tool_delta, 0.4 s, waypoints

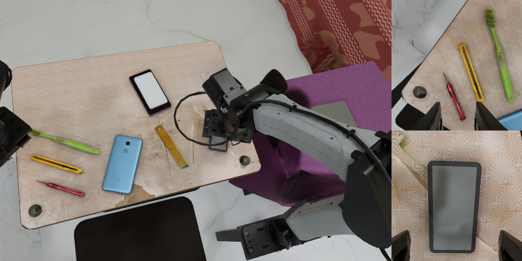R 167 675 272, 4 98 20, 99 -2 -10, 75. L -295 575 169, -12 99 7, 57 1 82, 29. Camera 728, 13 92 37, 99 -14 0

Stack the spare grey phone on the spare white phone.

R509500496500505503501 L500500500500500500501
